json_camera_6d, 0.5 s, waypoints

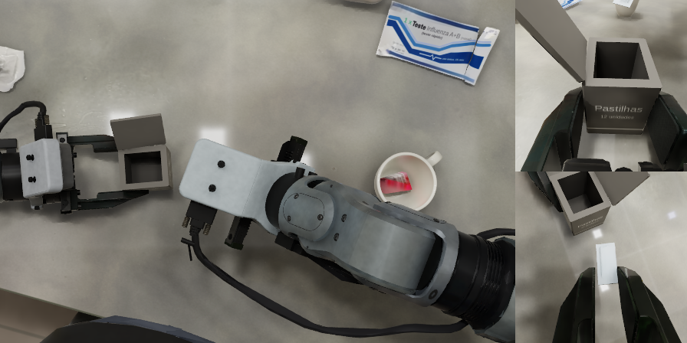R -31 3 624, -55 -21 81, 37 -93 1, 14. L -128 -1 680, 96 -5 27, 8 99 -9, 42. Camera 710, 5 -9 -99
{"right": {"position": [-0.031, 0.003, 0.624], "rotation": [-0.752, -0.302, -0.586, 0.365, -0.931, 0.011], "gripper": 0.014}, "left": {"position": [-0.128, -0.001, 0.680], "rotation": [0.263, -0.105, -0.959, 0.079, 0.993, -0.087], "gripper": 0.042}}

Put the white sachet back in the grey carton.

{"right": {"position": [-0.087, -0.005, 0.618], "rotation": [-0.924, 0.029, -0.382, -0.072, -0.992, 0.099], "gripper": 0.000}, "left": {"position": [-0.128, -0.001, 0.680], "rotation": [0.263, -0.107, -0.959, 0.080, 0.993, -0.089], "gripper": 0.031}}
